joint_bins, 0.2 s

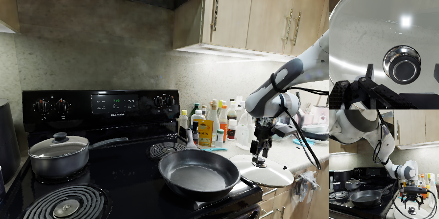R joints -12 35 -10 -100 8 132 -35, 615 -239 54, -2 1 -100, -17 99 1, 88. Camera 165 474 422, 88 -43 -20, -43 -90 3

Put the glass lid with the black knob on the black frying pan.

128 128 128 128 128 128 128 255
